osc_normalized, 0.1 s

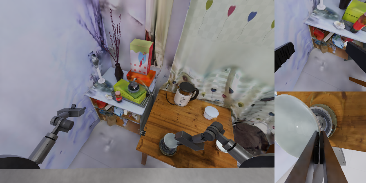R 359 -301 168, 16 29 -94, -39 -86 -33, 2. L 641 514 237, 75 -3 -66, -1 -100 3, 96. Base. Camera 62 0 1104, 66 1 -75, 0 -100 -1

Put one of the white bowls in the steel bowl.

[0.004, 0.003, -0.022, 0.000, 0.000, 0.000, 1.00, 0.000, 0.000, 0.000, 0.000, 0.000, 0.000, -1.00, 0.000, 0.000, 0.000]
